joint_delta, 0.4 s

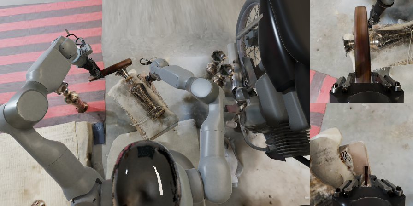R joints 32 82 -101 53 147 -41 17, 650 -16 289, 20 20 -96, 28 -95 -14, 20. L joints 106 65 -45 -72 -87 19 57, 591 240 544, 11 -26 -96, -92 -39 0, 37. Camera 45 -20 1530, 34 -2 -94, -7 -100 -1

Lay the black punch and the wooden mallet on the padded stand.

R488502500495495507498480 L500500500500500500500463
